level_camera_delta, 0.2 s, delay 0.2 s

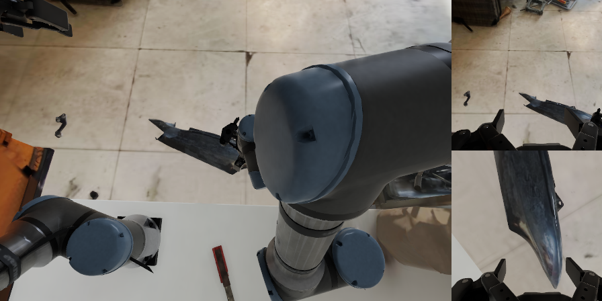R 77 847 255, 3 100 4, 54 -5 84, 88. L -327 317 333, 2 87 48, 100 -1 -2, 88. Camera 1019, 0 95 31, 100 0 0

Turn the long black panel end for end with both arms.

R577569521495478502499
